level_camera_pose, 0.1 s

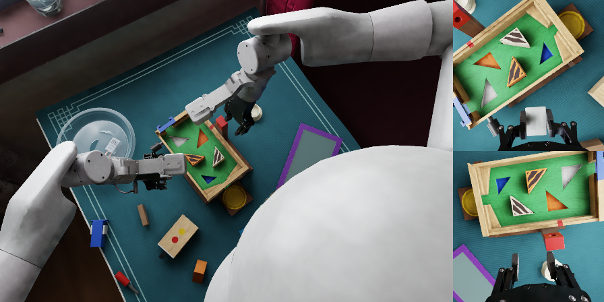R 19 740 272, -20 96 -19, -55 5 84, 39. L -158 787 158, 42 89 17, 12 13 -98, 27. Camera 916, 0 97 26, 100 0 0
R505685318480596481445505584039 L461697290542589517512513402027

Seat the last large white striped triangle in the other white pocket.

R504685317480596479448508585039 L461696290550584520525508403016
